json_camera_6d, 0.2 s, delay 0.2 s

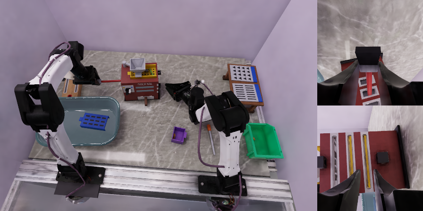R 52 -101 942, -52 -67 53, 11 56 82, 21. L -314 -124 913, -2 25 97, -6 -97 25, 25. Camera 849, 1 -50 -87
{"right": {"position": [0.052, -0.101, 0.942], "rotation": [0.847, -0.485, 0.216, 0.113, 0.562, 0.819], "gripper": 0.021}, "left": {"position": [-0.314, -0.124, 0.913], "rotation": [-0.998, 0.055, -0.031, -0.061, -0.966, 0.252], "gripper": 0.025}}

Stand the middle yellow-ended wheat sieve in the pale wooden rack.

{"right": {"position": [0.049, -0.128, 0.932], "rotation": [0.829, -0.484, 0.280, -0.001, 0.500, 0.866], "gripper": 0.022}, "left": {"position": [-0.314, -0.124, 0.913], "rotation": [-0.998, 0.055, -0.031, -0.061, -0.965, 0.254], "gripper": 0.000}}
